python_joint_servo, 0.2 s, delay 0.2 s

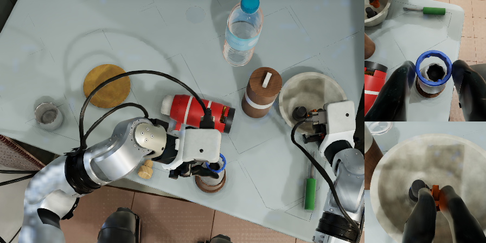R joints -33 -39 -2 27 13 38 37, 412 -248 54, 79 27 -54, 31 -95 -2, 5. L joints -56 24 -33 -13 -23 67 -54, 269 -59 141, 3 -74 -67, -100 -3 0, 35. Camera 87 -28 937, 30 4 -95, 15 -99 0
right.servo_j([-0.579, -0.685, -0.044, 0.474, 0.225, 0.655, 0.646])
right.gripper.move(0.005)
left.servo_j([-0.986, 0.428, -0.576, -0.231, -0.404, 1.167, -0.950])
left.gripper.move(0.035)

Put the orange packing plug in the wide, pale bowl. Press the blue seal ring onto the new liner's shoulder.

right.servo_j([-0.573, -0.688, -0.038, 0.471, 0.222, 0.649, 0.646])
right.gripper.move(0.000)
left.servo_j([-0.988, 0.426, -0.570, -0.233, -0.403, 1.174, -0.949])
left.gripper.move(0.023)
